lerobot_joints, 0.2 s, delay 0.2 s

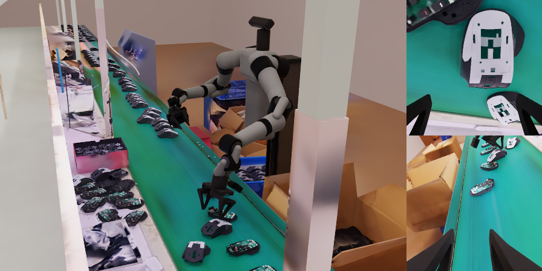R joints 12 54 -1 -131 34 27 -72, 344 -65 194, -11 96 -27, 94 1 -35, 37. L joints -15 57 -4 -74 -115 -62 -6, 429 523 72, 27 11 -96, -34 94 1, 89. Camera 916 1763 842, -32 -88 -34, -94 34 0
{"right_j1.pos": 12.1, "right_j2.pos": 53.7, "right_j3.pos": -1.3, "right_j4.pos": -131.0, "right_j5.pos": 34.3, "right_j6.pos": 27.3, "right_j7.pos": -72.3, "right_grip.pos": 41, "left_j1.pos": -14.8, "left_j2.pos": 56.6, "left_j3.pos": -3.7, "left_j4.pos": -74.0, "left_j5.pos": -115.2, "left_j6.pos": -61.6, "left_j7.pos": -5.9, "left_grip.pos": 99}

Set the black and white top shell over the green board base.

{"right_j1.pos": 12.1, "right_j2.pos": 53.7, "right_j3.pos": -1.3, "right_j4.pos": -131.0, "right_j5.pos": 34.3, "right_j6.pos": 27.3, "right_j7.pos": -72.3, "right_grip.pos": 42, "left_j1.pos": -17.1, "left_j2.pos": 55.7, "left_j3.pos": -6.7, "left_j4.pos": -70.3, "left_j5.pos": -117.4, "left_j6.pos": -57.4, "left_j7.pos": -3.3, "left_grip.pos": 100}
